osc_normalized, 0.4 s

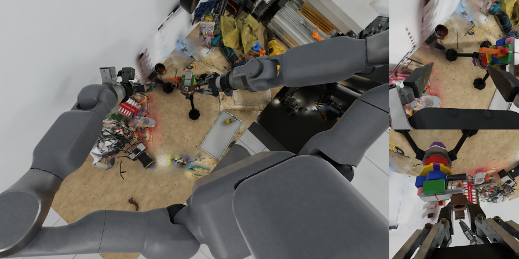R 419 -21 272, 35 60 -72, -87 50 -1, 24. L 523 164 262, 32 -46 -83, -46 -84 29, 87. Camera 172 95 1094, 11 -5 -99, -39 -92 0

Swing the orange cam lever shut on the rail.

[0.000, 0.000, 0.000, 0.000, 0.000, 0.000, 1.00, -0.092, -0.345, -0.113, 0.122, 0.061, -0.127, -1.00]
